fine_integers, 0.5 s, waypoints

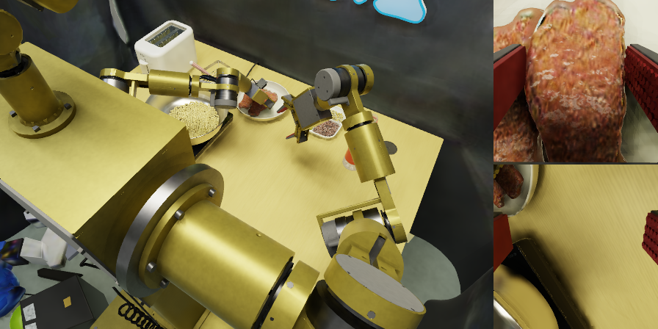R 543 -67 131, 16 52 -84, -48 -70 -52, 77. L 707 102 26, 64 1 -76, -18 -97 -17, 60. Camera -91 -343 863, 49 32 -81, 55 -84 0
54258,-6733,13135,-24718,7005,-189,7710,70662,10200,2594,-28439,3472,-10356,5953

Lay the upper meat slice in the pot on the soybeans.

54126,-6800,12864,-24719,6912,-131,7838,70583,10035,4683,-28448,3604,-10346,4979
